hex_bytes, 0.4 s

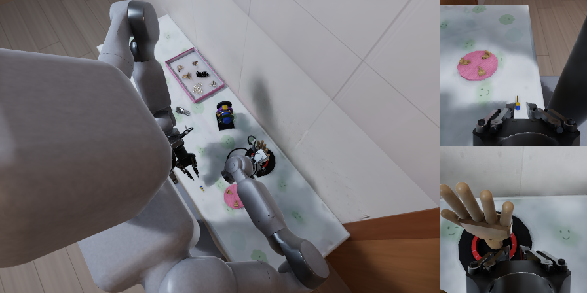R 192 1050 330, 43 86 29, 55 0 -84, 16. L -106 1032 268, 39 72 -58, -82 -1 -57, 20. Camera 1105, 0 93 38, 100 0 0

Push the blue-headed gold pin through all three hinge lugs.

800800800800800800D1E7D3808853800800800C9E
